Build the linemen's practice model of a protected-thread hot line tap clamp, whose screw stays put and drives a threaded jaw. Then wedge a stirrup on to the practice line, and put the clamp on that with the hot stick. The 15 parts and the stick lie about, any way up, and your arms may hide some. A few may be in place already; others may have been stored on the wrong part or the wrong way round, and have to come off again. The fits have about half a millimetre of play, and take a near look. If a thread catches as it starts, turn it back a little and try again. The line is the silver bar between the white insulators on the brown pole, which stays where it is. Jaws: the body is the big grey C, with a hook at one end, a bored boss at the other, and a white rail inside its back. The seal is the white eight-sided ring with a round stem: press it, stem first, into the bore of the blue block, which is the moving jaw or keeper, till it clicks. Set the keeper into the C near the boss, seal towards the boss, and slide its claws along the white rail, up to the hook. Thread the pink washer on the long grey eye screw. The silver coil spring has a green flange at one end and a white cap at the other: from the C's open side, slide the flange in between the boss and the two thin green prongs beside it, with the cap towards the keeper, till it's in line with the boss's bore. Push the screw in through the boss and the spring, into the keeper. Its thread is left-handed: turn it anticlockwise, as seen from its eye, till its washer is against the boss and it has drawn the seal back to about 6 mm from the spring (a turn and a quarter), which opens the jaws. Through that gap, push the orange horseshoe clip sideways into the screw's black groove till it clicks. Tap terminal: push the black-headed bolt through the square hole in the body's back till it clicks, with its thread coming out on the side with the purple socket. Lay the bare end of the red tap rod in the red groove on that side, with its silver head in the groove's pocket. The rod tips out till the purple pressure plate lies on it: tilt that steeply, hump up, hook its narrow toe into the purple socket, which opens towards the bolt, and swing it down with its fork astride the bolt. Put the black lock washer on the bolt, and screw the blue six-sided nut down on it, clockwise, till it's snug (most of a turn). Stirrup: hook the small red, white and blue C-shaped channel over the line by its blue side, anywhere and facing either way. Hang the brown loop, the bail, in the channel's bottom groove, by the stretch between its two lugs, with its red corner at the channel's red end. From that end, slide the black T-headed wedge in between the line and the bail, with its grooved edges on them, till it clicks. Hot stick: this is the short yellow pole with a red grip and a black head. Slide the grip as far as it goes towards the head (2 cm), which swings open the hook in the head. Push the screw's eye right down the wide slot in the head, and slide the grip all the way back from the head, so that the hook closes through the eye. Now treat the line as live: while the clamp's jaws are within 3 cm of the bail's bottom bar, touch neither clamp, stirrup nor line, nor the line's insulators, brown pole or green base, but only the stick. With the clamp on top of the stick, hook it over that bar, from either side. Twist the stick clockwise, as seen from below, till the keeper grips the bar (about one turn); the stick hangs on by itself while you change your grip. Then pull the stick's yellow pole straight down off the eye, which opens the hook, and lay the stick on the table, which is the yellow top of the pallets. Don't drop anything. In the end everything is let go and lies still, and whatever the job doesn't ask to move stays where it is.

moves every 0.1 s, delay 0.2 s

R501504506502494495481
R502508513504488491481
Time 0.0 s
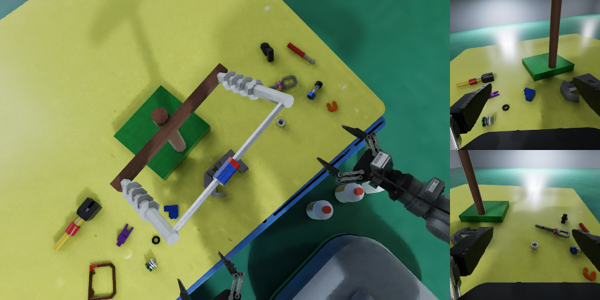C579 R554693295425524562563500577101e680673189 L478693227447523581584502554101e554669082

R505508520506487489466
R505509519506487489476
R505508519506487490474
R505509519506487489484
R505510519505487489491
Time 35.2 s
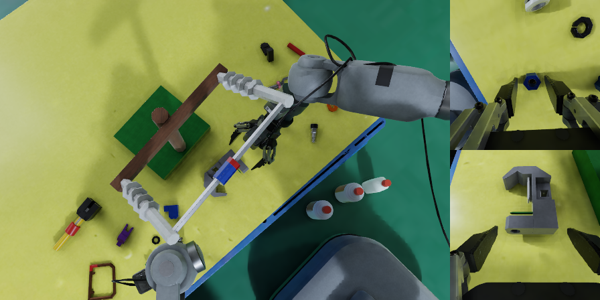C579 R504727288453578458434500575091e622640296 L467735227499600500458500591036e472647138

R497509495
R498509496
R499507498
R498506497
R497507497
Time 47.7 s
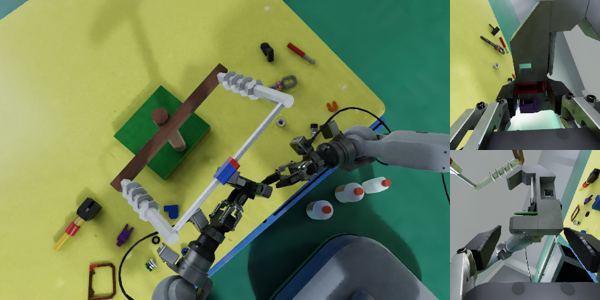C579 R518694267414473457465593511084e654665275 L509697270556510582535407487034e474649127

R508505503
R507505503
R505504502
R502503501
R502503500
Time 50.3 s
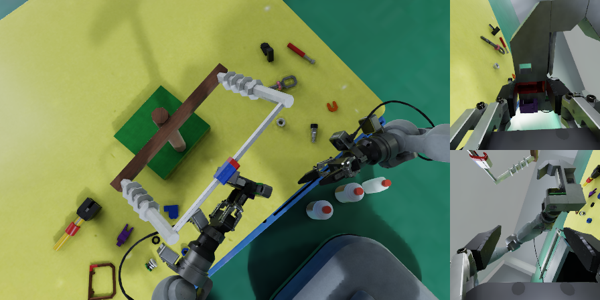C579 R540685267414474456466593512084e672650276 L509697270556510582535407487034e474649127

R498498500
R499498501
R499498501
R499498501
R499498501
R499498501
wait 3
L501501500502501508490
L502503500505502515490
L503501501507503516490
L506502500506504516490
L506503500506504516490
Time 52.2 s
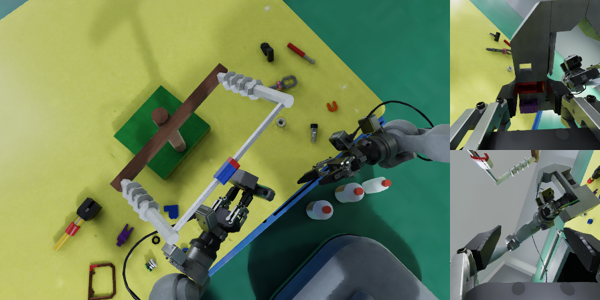C579 R539685267414474456466593511084e672651276 L510700270556522580570435469034e473646128

L505503501506506516490e500501501
L505503501506506516490e500501501
L504500502507506515490
L505501501507506515490
L505502501506507515490
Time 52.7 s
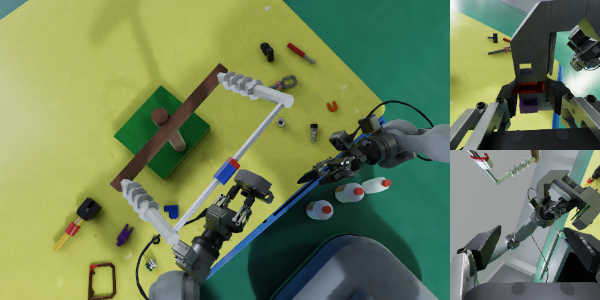C579 R539685267414474456466593511084e672651276 L511703270555531577582463456034e472645128

L507504500506507515490
L506502501506507515490
L507503501506508515490
L505502502506508515490
L505503501506508515490
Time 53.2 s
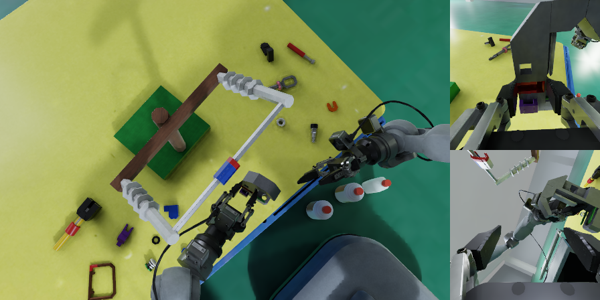C579 R539685267414474456466593511084e672651276 L512705270555538575582493443034e471643130

L506503501506509515490
L506503501506509514490
L506502501506509514490e500501504
L506503500505509515490e500501504
L506501502506509514490
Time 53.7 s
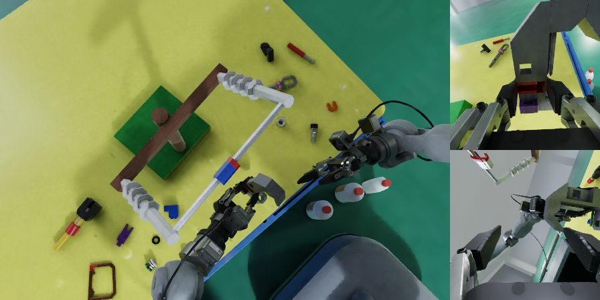C579 R539685267414474456466593511084e672651276 L513707271554546571570522432034e469641133

L506500502507510514490
L505502501506510514490
L506503501505510513490
L506503501505511513490
L506503501506511514490
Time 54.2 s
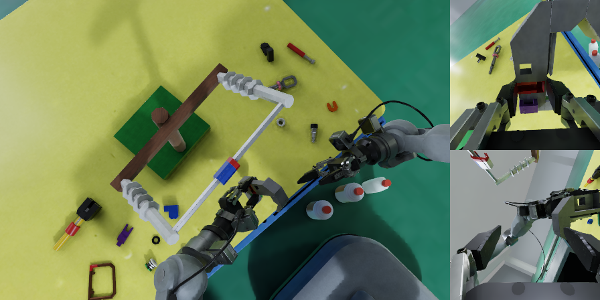C579 R539685267414474456466593511084e672651276 L514709271552553567548546426034e469640135

L506503500505511513490
L507503500505511513490
L506504501505512513490
L506503501505512512490
L504504501505512513490
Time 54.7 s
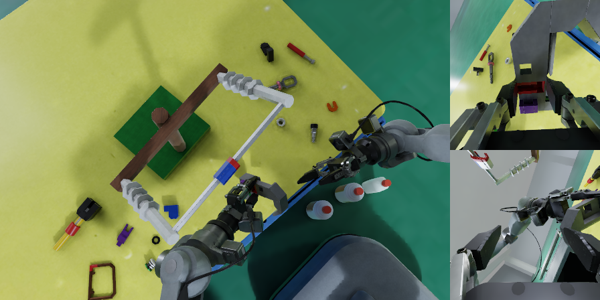C579 R539685267414474456466593511084e672651276 L516712271550560562519562424034e468638139

L504504500505512513490
L506503500505512512490
L507503500505513512490
L506503500504513512490
L506503501504513511490e501502509
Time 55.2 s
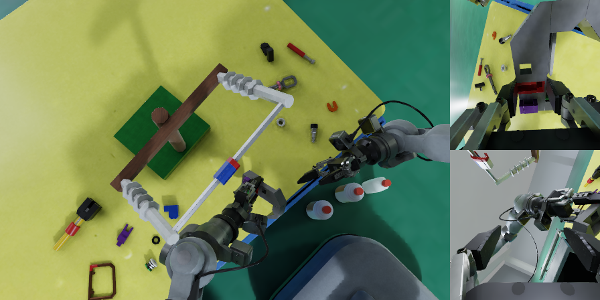C579 R539685267414474456466593511084e672651276 L517714271548567557486570430034e467637144

L506504501504514511490e501502509
L505503501505513511490
L503503501505513511490
L505504500504514511490
L506504501504514511490
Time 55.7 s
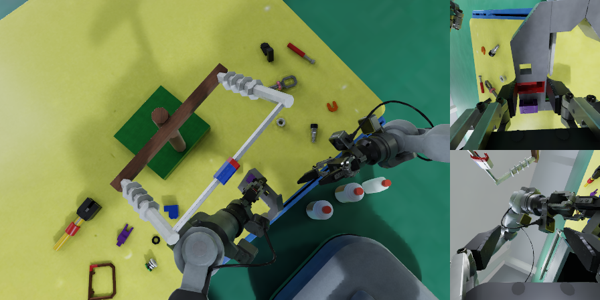C579 R539685267414474456466593511084e672651276 L518716271546573551455568443034e467636148

L504504501504514511490
L504504500503515510490e497487515
L505504500503515510490e497483517
L502505500503515511490
L503506498503515510490
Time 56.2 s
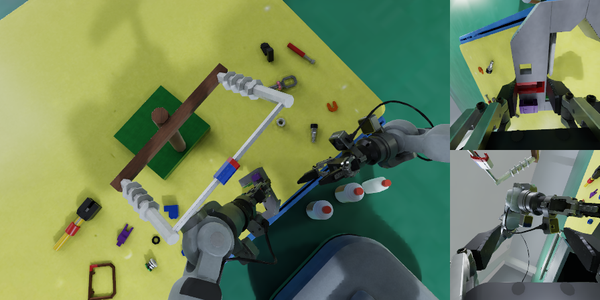C579 R539685267414474456466593511084e672651276 L520718272543578545429560463034e466633155

L504505499503515509490
L504505499503515509490e498477519
L504504500503515509490e498472522
L500506498502516511490
L501506498502516510490
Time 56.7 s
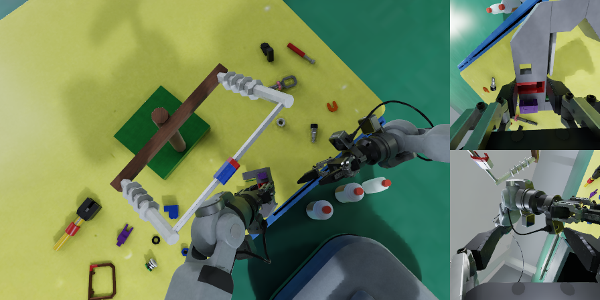C579 R539685267414474456466593511084e672651276 L522720272540583539413548489034e466627163

L503505499502515509490e503478521
L502505500502515508490e503473524
L499506499502517509490
L498507499501516509490
L501506498501516508490e508475524
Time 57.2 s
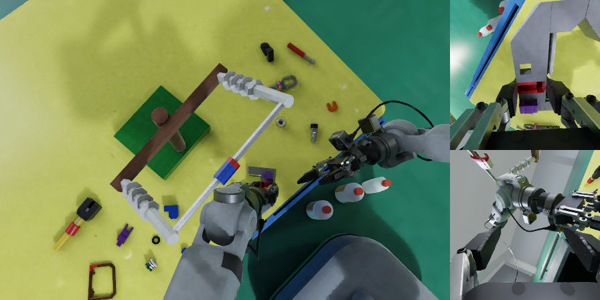C579 R539685267414474456466593511084e672651276 L523722272536587532407532518034e467616173

L502505499502516508490e510470526
L497506498502517509490
L498506498501517508490
L499505499501516508490e514476525
L500505500501517507490e516475526
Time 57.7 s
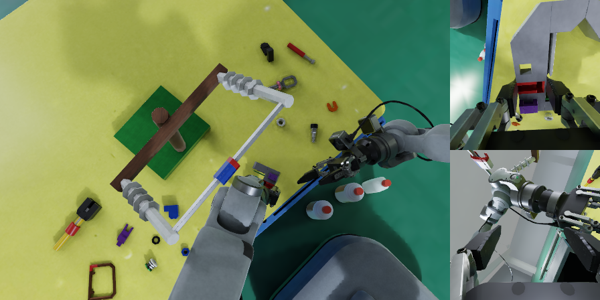C579 R539685267414474456466593511084e672651276 L524725272532591525414518547034e471606184

L497506498501518508490
L496506499501516507490
L499505499500517506490
L499505500500517507490
L498505501501517507490
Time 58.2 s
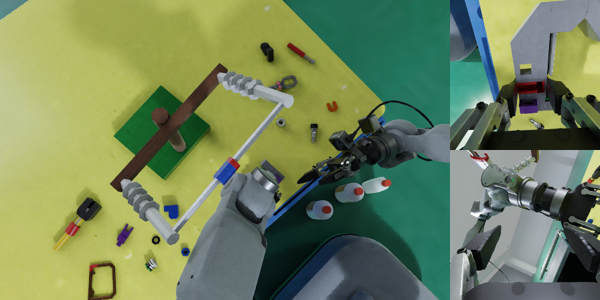C579 R539685267414474456466593511084e672651276 L526727272528594518431507572034e478598194

L499506500500514505490
L498508499500511504490
L497508499500510503490e500510502
L497505498499506502490e497510498
L501501501
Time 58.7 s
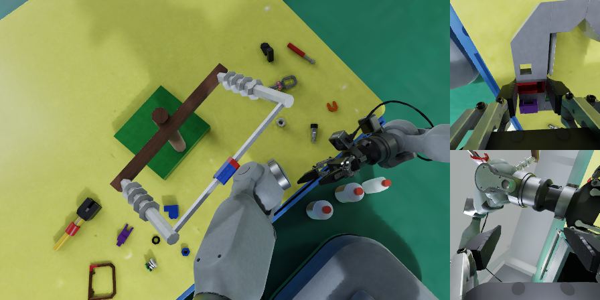C579 R539685267414474456466593511084e672651276 L526730272523597512453501588034e484596201

hold
hold
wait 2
L500504500
L500507500501499500490
L500506499e494511495
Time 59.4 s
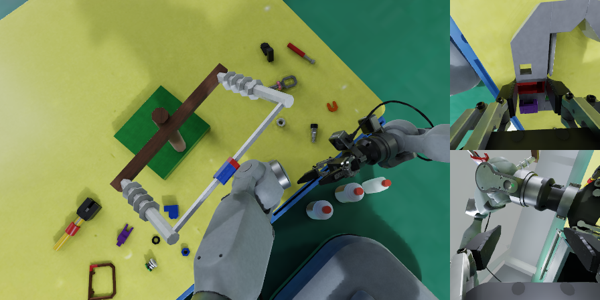C579 R539685267414474456466593511084e672651276 L526731272523597510455501589034e483599200

L500505498e494512494
L502506499501500500490
L502505500
L501505499
L500506499e497511497
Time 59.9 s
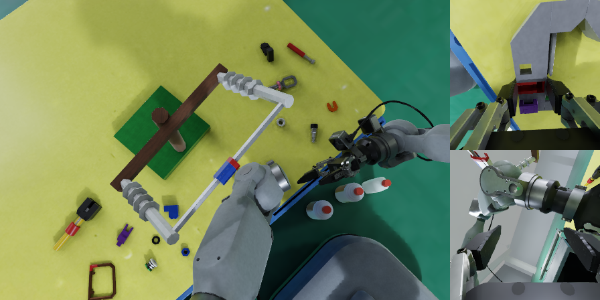C579 R539685267414474456466593511084e672651276 L526734272522597512455499589034e481603199

L500504500e497510496
L501502499
L501502499
L501502499
L500502499
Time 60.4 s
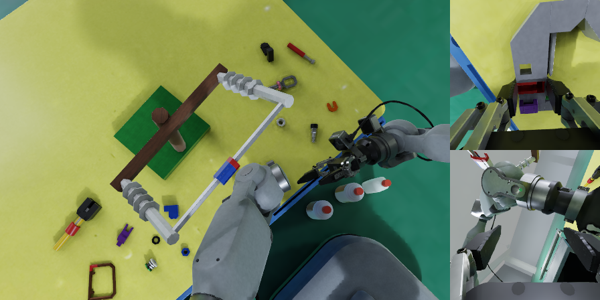C579 R539685267414474456466593511084e672651276 L526735272522597512455499589034e481605198

L500502498
L500502498
L501502499
L501502499
L500502498
L500502498
L501502499
L501502499
L500502498500500500514
L500502498500500500513
L501502499500500500511
L501502499
L500502498
L500501499
hold
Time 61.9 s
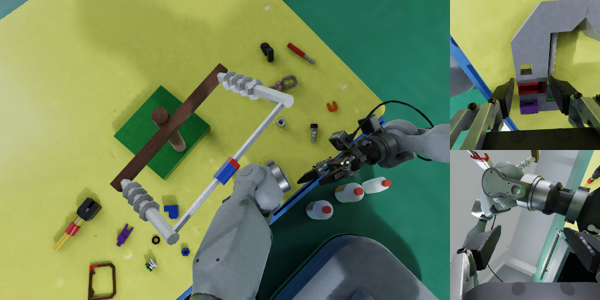C579 R539685267414474456466593511084e672651276 L526735272522597512455499589046e480605198

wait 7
L498494498
L497487497
L495482498
L496481499
L498488500
L500495501
L501498501
